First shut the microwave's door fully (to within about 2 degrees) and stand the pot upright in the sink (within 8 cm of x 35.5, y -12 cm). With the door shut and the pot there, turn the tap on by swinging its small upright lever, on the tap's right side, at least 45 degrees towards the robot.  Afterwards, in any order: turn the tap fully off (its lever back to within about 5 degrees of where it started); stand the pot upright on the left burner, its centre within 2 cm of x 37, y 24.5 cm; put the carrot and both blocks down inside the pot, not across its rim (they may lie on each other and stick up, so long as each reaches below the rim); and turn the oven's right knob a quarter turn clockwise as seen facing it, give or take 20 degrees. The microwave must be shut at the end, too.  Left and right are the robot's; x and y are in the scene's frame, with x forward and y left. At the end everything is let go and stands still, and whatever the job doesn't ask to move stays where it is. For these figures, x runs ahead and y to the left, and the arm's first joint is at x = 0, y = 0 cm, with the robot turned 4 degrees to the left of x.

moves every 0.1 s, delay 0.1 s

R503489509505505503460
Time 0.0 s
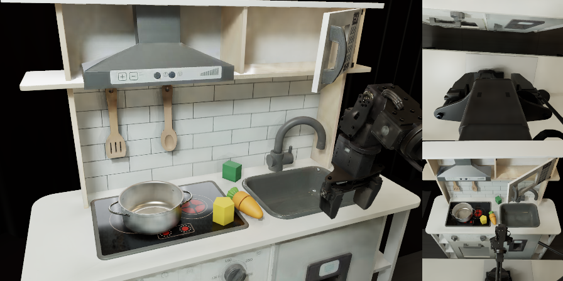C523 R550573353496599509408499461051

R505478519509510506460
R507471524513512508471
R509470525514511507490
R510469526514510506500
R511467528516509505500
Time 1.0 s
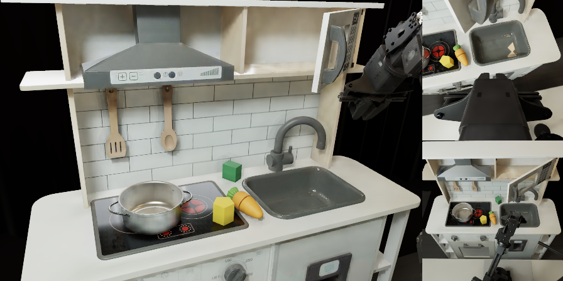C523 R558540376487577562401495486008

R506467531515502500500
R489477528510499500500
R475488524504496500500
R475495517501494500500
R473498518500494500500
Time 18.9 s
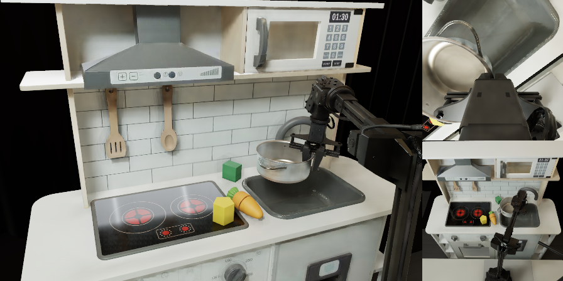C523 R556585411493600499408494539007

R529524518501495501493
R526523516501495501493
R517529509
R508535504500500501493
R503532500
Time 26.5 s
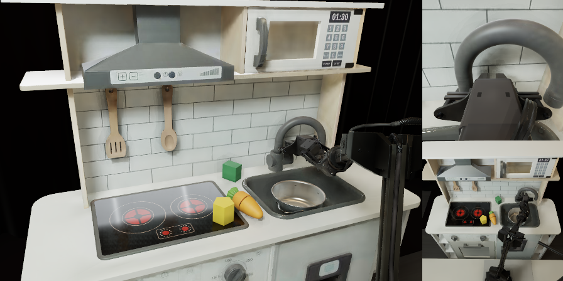C523 R552590455471521593404497471008

hold
R504500495500501500500
R510498490501502500500
R510500487
R508507483
R505506488
R504508492
R504510493
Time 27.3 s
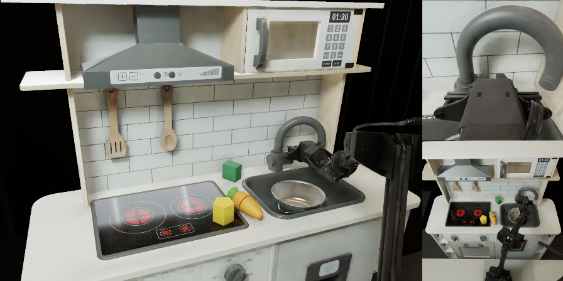C523 R554592450472521594404497472009

R504512493
R503510494499500500500
R503509495
R503509495
R503509495
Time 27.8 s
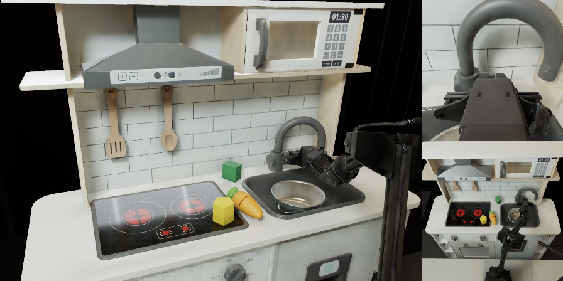C523 R554594449472520594404498472009

R503512495
R503510496
R502508497
R502507497
R502507497
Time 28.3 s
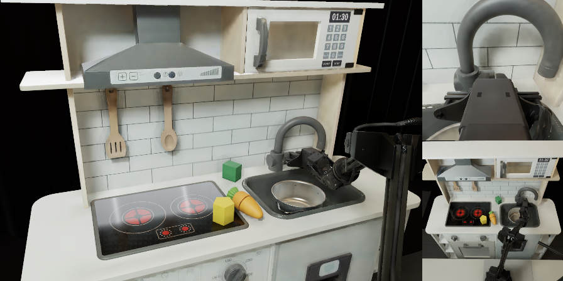C523 R554595449472518594404498472009

R502507497
R502507497
R502505498
R502503499
R501501499
hold
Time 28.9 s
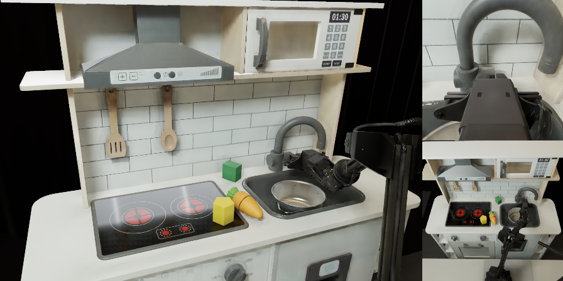C523 R555596448471519594404498471009

hold
R501494501
R502486502
R499482503
R496480504502499499500
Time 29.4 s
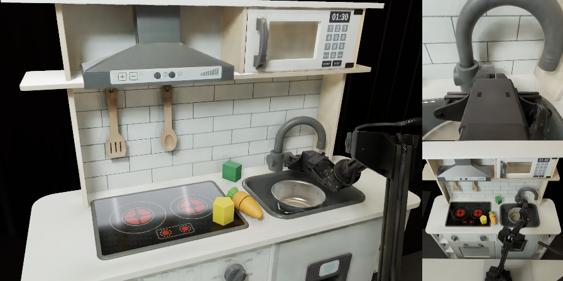C523 R555597448471522593404497471009

R494480506
R492479507
R493483508502499500500
R495486510
R493483515503500500500
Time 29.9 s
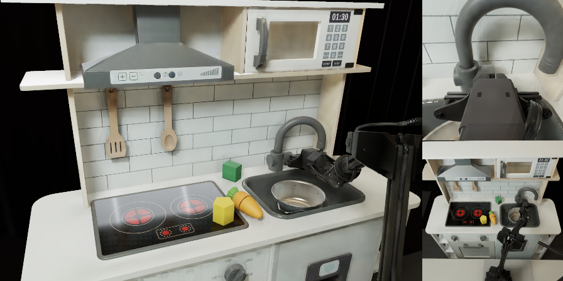C523 R554595449471525592404498471009

R493482516503500501500
R493484514503499501500
R495489509
R496491508
R495492509
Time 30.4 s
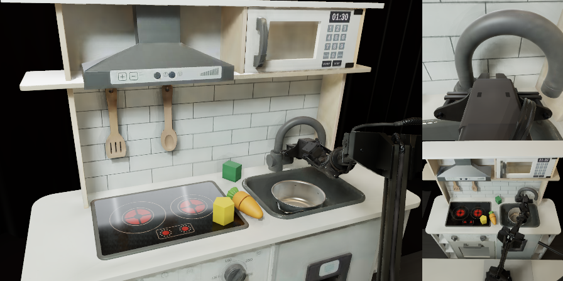C523 R553591453471523593404496471008

R494493510
R495494510
R494495509
R495494506
R496494505
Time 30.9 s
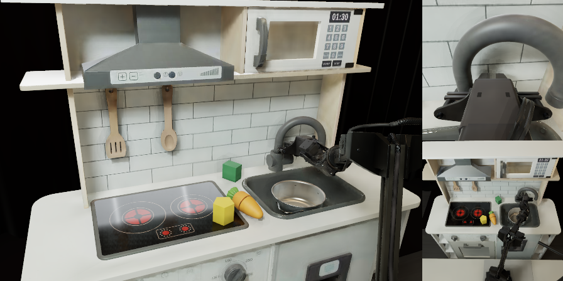C523 R552591456471523593404496471008

R496494504
R496493504
R496493504
R496494504
R496494504
R496493504
R496493504502500499513
R496493504502500499513
R497493503502500500508
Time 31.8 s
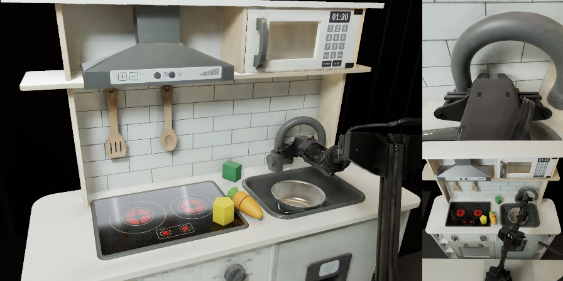C523 R552591457472524593404497472019

R496493501
R495495501
R497496500
R505488491
R513480483502501500500
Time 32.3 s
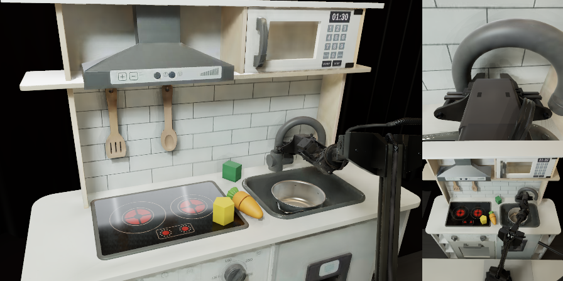C523 R551590457471523593404497471020

R509486472501502499500
R504493465499502498500
R500496469498501498500
R494497472495504494523
R487499470490507490523
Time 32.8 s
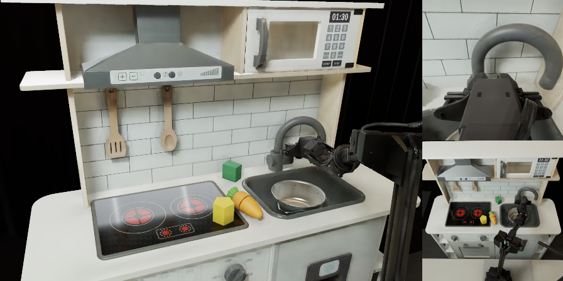C523 R553588443477529593403502475029

R487498479493504494513
R485496481493502494500
R485502477487504490500
R480499474486502490500
R477495475486500491500
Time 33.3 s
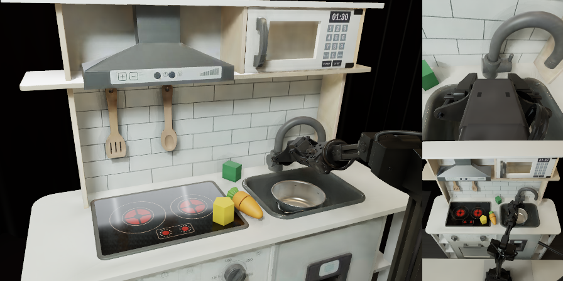C523 R544589431489550586403513480042

R479497475484498492500
R481498476484497493500
R482498478484497494500
R482498479484496494500
R484501482484495495500
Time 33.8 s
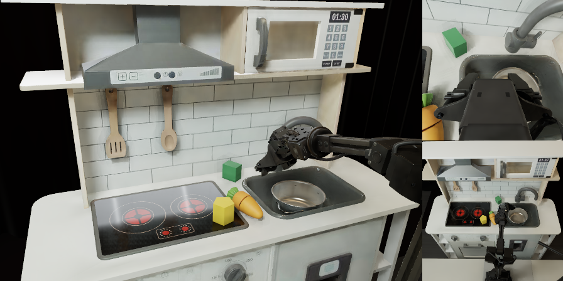C523 R535590418495576564406519471042

R485505483483495496500
R486504484483495496500
R485502483483493497500
R485503483483492498500
R487503483482493498500
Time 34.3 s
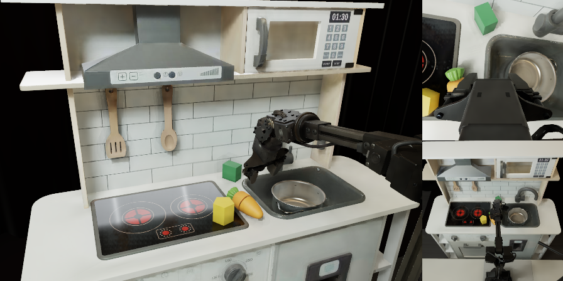C523 R528590408494592539411513456042

R492502490489496498500
R493502493491496499500
R493502490489494499500
R493502490490494500500
R496502494494497500500
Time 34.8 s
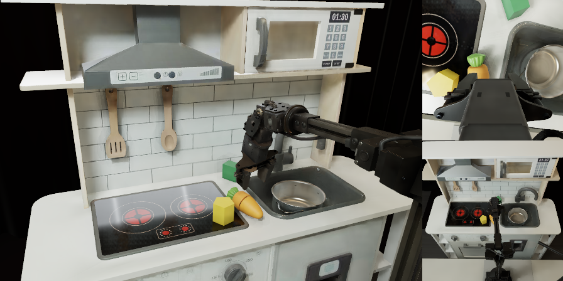C523 R523590402493598520417505445042

R497501496495498500500
R497501495494497500500
R496502494493497500500
R496502494493496500500
R496502494493496500500
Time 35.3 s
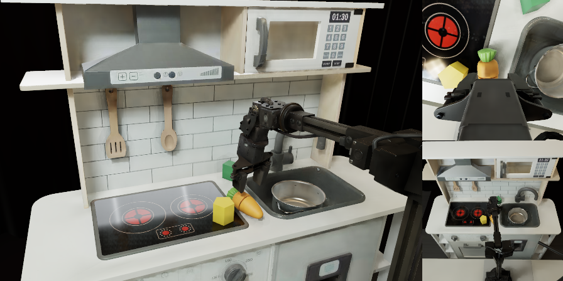C523 R521590400492599510420500440042

R497501496495498500500
R499501498
hold
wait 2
R500516500
R500531501499499500500
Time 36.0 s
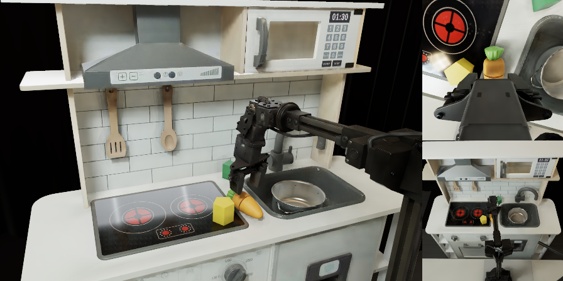C523 R520591398492599507421498438042

R499535502
R500524501
R501513501
R501506501501500500460
R501504501501500500460
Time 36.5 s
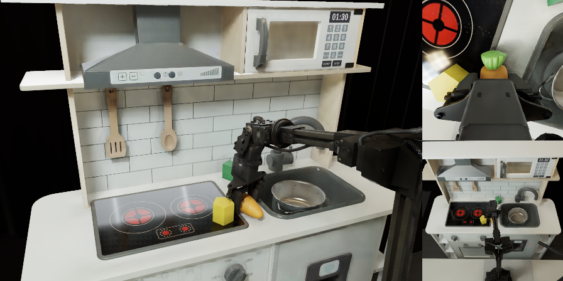C523 R520601399492600505422497437037

R501503501500500500464
R501503501500500500464
R501502501500500500464
R501489500501500501490
R501476500
R502466499
R501463499
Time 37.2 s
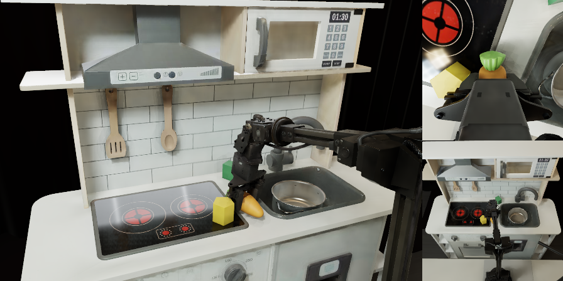C523 R520597398493600503422497437036

R501475499
R501489500
R501496499
R501495499
R501495499
R501496499
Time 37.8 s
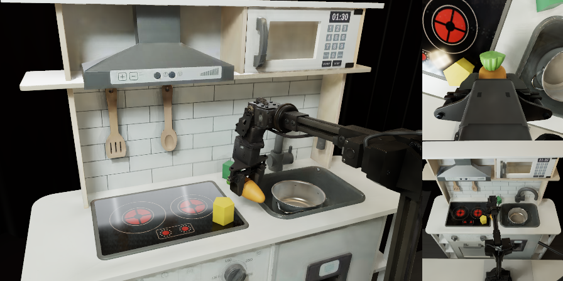C523 R520591398493600504423497437036

R501497500
R500497500
R500498500
hold
hold
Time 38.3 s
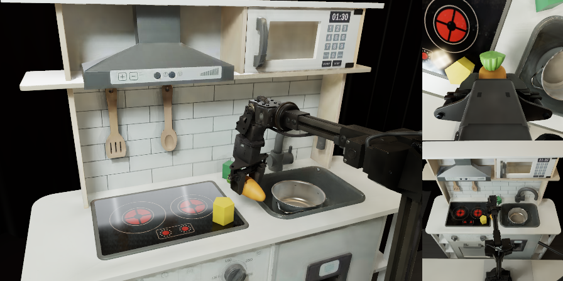C523 R520590398492600505423497437036

hold
R512504509500507500490
R523507518500514500490
R519506516500512500490
R522505516501512499490
R527505519501514499490
R525505518501513499490
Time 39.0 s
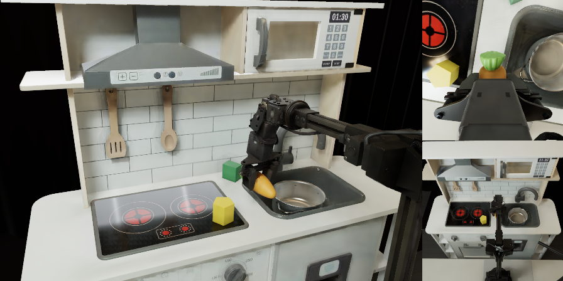C523 R529591403493600506412496452036

R527506520501514499490
R530506522501515499490
R527505520501513499490
R528506519500513499490
R531507520500514499490
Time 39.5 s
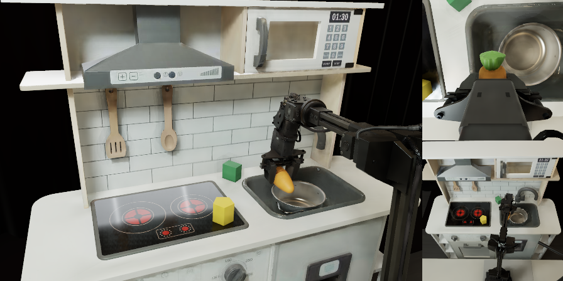C523 R540592412494600508404496471036

R528507516499512498490
R527509516500512498490
R528511520501513499490
R528511519501512499490
R520523511500508499490
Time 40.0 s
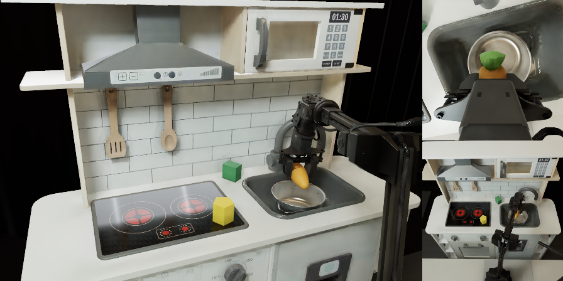C523 R553594420496600509400497492036

R511532505499504499490
R507530501498503499490
R505528500
R504523501500500499490
R504521500
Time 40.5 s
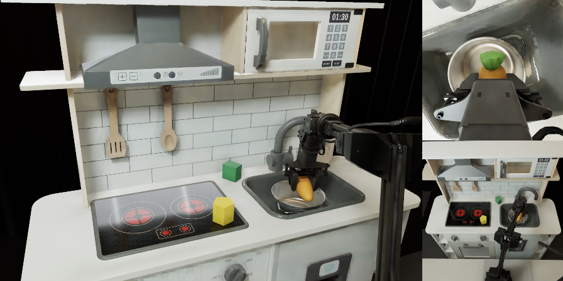C523 R555605422497599510400497496036

R504518500
R503516500
R503514500
R503513500
R503510501
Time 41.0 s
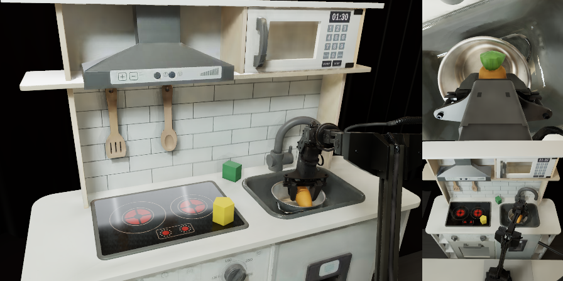C523 R555611422497599510400497496036

R505509501
R507509501500499499490
R507509500
R505507500500500499514
R503506501500500499507
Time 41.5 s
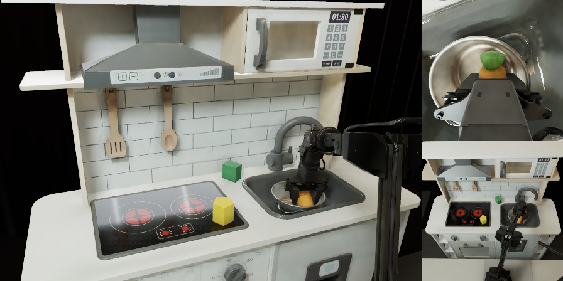C523 R557613422497600509400497495037

R502505501500500499505
R502505501
R503505500
R503505500
R502503500
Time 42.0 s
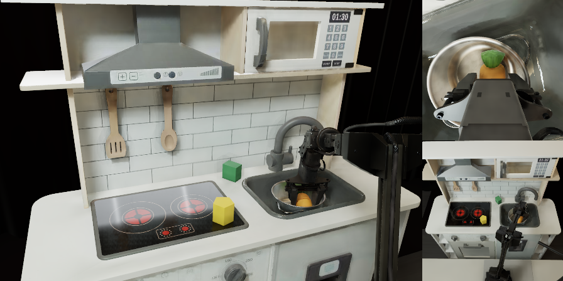C523 R557613422497600509400498495043

R501502500
hold
hold
hold
R501476501
R501453502502500500500
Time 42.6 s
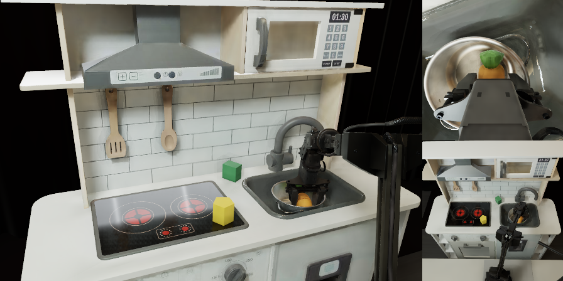C523 R557613422498600507400498495043

R490450503503495502500
R478454504505490504500
R470471507506486505500
R466482509508482505500
R465492508507481505500
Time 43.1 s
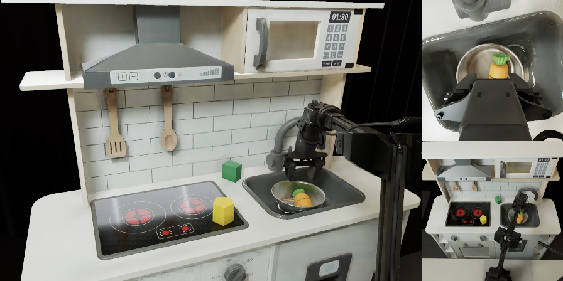C523 R551597424492599513402495479043

R464497509506482506500
R464496509506482506500
R464492508508482505500
R464493508508482505500
R463492508508482505500
